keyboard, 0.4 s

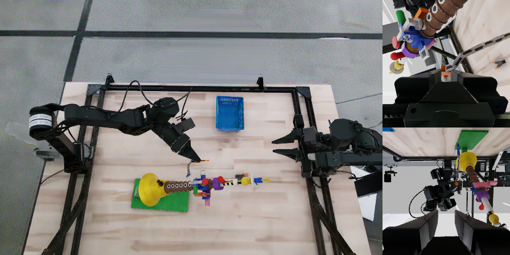R 265 793 297, -97 24 2, -2 -1 -100, 24. L 17 830 269, 75 29 -59, -8 93 36, 13. Camera 1045, 0 91 42, 100 0 0

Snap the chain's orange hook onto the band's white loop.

L> a13 f2 s18 k9 e3 j3 x13
